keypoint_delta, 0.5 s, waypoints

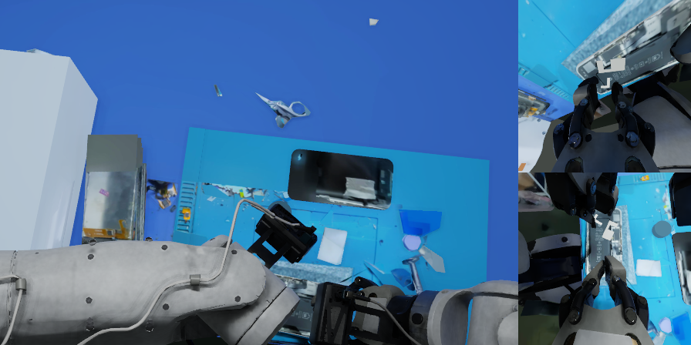R 79 854 38, -74 66 14, 18 0 98, 0. L -22 860 38, 0 100 0, 76 0 -65, 21. Camera 885, 0 97 25, 100 0 0

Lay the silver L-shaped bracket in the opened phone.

R516480498494502462509501541 L507483507505499498496499501
